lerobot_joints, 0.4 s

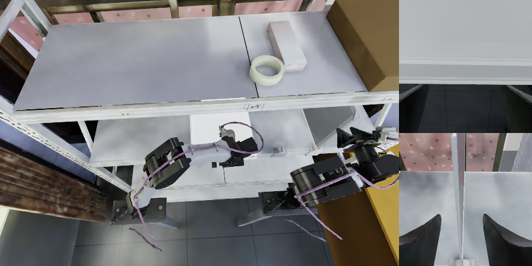R joints -79 67 21 60 -79 13, 212 -508 215, 100 1 4, 1 -100 1, 49. L joints -69 122 88 -47 -22 -68, 183 -66 9, 40 1 -92, 1 -100 -1, 86. Camera -120 50 884, 47 -1 -88, -5 -100 -2
{"right_j1.pos": -78.7, "right_j2.pos": 67.0, "right_j3.pos": 21.0, "right_j4.pos": 59.9, "right_j5.pos": -78.9, "right_j6.pos": 13.1, "right_grip.pos": 57, "left_j1.pos": -68.9, "left_j2.pos": 122.2, "left_j3.pos": 87.6, "left_j4.pos": -47.3, "left_j5.pos": -21.8, "left_j6.pos": -67.6, "left_grip.pos": 99}

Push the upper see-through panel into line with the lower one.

{"right_j1.pos": -75.1, "right_j2.pos": 68.8, "right_j3.pos": 20.1, "right_j4.pos": 61.9, "right_j5.pos": -74.5, "right_j6.pos": 13.3, "right_grip.pos": 40, "left_j1.pos": -66.5, "left_j2.pos": 123.4, "left_j3.pos": 89.3, "left_j4.pos": -46.8, "left_j5.pos": -21.8, "left_j6.pos": -64.3, "left_grip.pos": 100}
